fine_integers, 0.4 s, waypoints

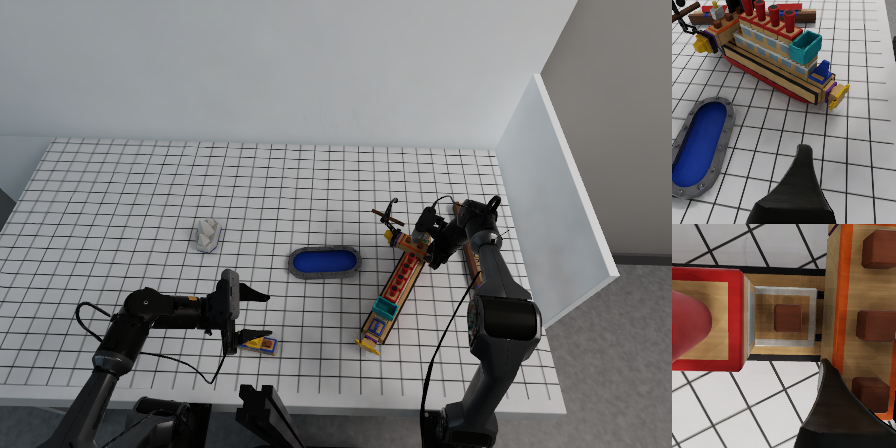R 398 -274 98, 13 23 -96, 88 -48 0, 31. L 173 101 228, 19 -83 -52, -98 -16 -10, 62. Camera -101 -35 988, 54 0 -84, 3 -100 2
39808,-27413,9789,-25711,-15242,-3467,3104,17256,10082,22760,17346,-15624,10679,6185

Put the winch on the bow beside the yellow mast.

39393,-27154,9681,-25678,-15249,-3452,1806,17271,10085,22749,17364,-15617,10676,6206
